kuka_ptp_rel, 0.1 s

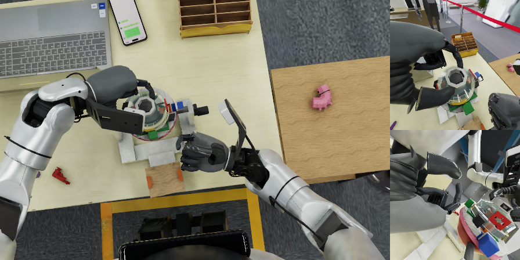R joints -18 -15 46 -65 -65 44 6, 310 -37 238, -16 71 68, 39 68 -62, 15, tips 65 98 110, 64 116 140, 46 91 76, 21 106 83, 1 113 79. L joints -43 9 -38 -71 -37 -41 -20, 403 41 262, -33 -46 -83, -78 62 -3, 37, tips 59 -106 103, 59 -149 127, 32 -104 59, 13 -114 66, -8 -116 61. Camera 140 -43 1233, 20 -2 -98, -12 -99 0

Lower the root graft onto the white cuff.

R: GRIP(18.6)
L: PTP_REL {A1 -0.74, A2 -0.56, A3 -0.15, A4 1.37, A5 -0.10, A6 0.09, A7 -0.32}
L: GRIP(47.2)
L: SET_thumb({thumb_x 0.6, thumb_y 3.5, thumb_z 3.2})
